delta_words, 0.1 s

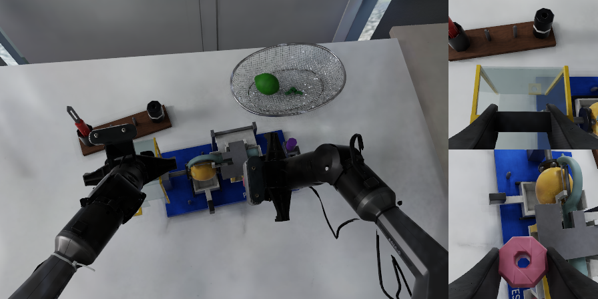R 60 727 254, -53 83 16, -11 -26 96, 36. L -178 698 286, -13 80 59, 98 1 20, 40. Camera 893, 0 91 41, 100 0 0

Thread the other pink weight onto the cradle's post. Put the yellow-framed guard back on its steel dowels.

R right 42 down 8 away 29 tipnear 9 cw 15 tipleft 10 close 36 L right 63 up 10 away 16 tipaway 2 ccw 1 tipright 1 close 40
